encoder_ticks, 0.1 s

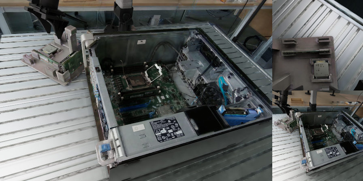R joints -48 88 60 -37 -16 -28, 237 -220 86, 47 -11 -88, -28 -96 -3, 55. Camera 746 186 497, -65 -6 -76, -25 96 15
1505,3054,2727,1632,1865,1735,55

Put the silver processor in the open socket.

1501,3082,2722,1700,1828,1703,56
